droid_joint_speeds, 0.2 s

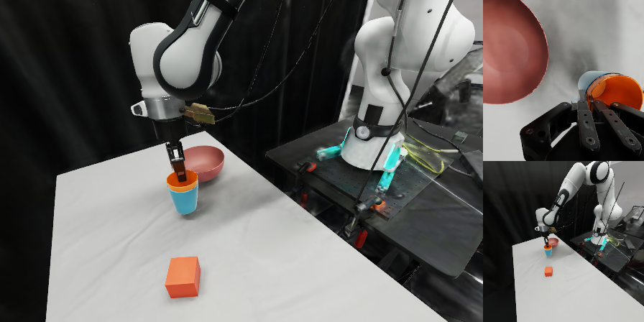R joints -11 25 -9 -119 19 142 -21, 553 -185 104, 4 14 -99, 22 96 15, 5. Camera 649 288 459, -43 -71 -57, -85 53 -3

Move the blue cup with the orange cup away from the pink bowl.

[0.10, -0.17, 0.04, -0.29, -0.01, 0.14, 0.12, 1.00]
